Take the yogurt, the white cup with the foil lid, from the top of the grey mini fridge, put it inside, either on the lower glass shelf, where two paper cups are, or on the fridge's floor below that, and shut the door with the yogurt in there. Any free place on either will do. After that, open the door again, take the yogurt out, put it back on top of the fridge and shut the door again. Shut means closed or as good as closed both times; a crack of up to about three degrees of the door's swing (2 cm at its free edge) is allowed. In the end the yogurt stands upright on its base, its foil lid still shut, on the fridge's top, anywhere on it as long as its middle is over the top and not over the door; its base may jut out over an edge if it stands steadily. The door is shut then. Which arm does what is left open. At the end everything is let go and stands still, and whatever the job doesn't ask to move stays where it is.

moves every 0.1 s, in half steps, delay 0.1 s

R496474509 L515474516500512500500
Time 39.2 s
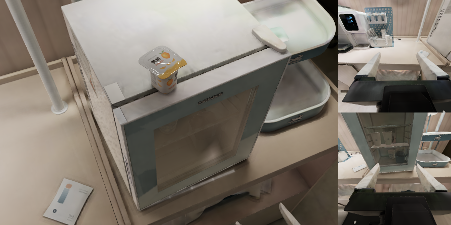C555 R547685312461498592592504539098 L395683240456499590590502544099

R493450516 L525450531498524499500
R489422526 L526420540498526499500
R485406528 L530406544498530499500
R478426543 L509426552498518499500
R475452557 L494454563498512499500
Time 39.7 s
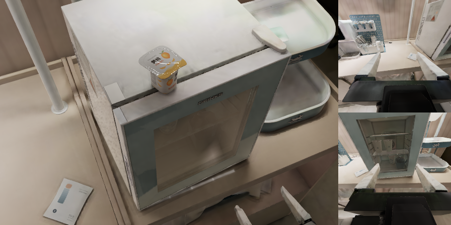C555 R544666319461496592592504539098 L402664250478497597597503522099

R469474563 L480476568496506498500
R477494540 L487492543495504498500
R484476530 L495500540495510498500
R483452528 L504490546498516499500
R483434534 L495490555496512498500
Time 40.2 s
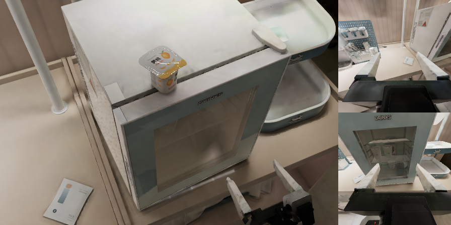C555 R540659329461499592592504539098 L401659262486497599599504514099

R488456521 L498498539496510498500
R479458512497492497494 L509492543494514499489
R469448510494486493494 L515484555491518500489
R464432512494484493500 L522478567491524500494
R475450506498490495500 L515486544494516499500
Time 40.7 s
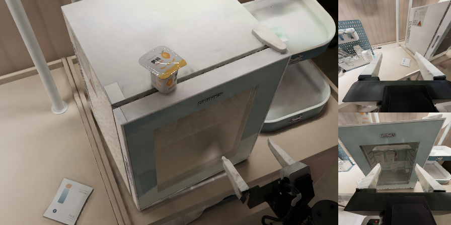C555 R534646333455503589589503545093 L403656274501503600600504499088

R474454504496490494493 L519492546494516499488
R467448500493484492493 L528492554494520499488
R462430502494482493500 L533494568491524500494
R477450503499488497500 L522496545493516501500
R475454497498486495492 L526500545496516500489
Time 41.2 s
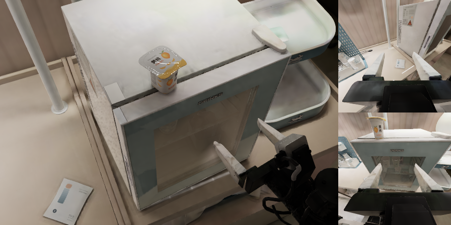C555 R528632334446508584584502554087 L409654286516508598599505484077

R468450492493484490492 L537502554494520499489
R461430494493480492495 L543508565491524500494
R472448494495486496500 L529506544493516501500
R475456497495488496492 L532510541494514499490
R466458493494484493493 L544510548496520500490
